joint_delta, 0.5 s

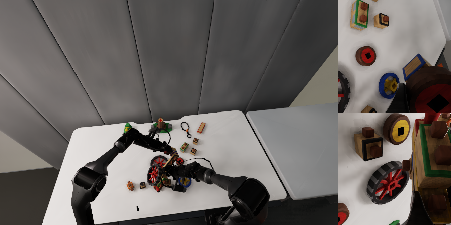R joints 34 87 -35 -94 -18 -37, 247 -40 139, 29 61 -74, 3 77 64, 31. L joints -29 112 -92 -49 57 21, 343 -55 216, -5 -75 -66, -43 -58 69, 51. Camera -75 -47 1007, 65 -4 -76, -9 -100 -3

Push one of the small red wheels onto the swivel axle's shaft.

R500500501500500502469 L498502505496493503460
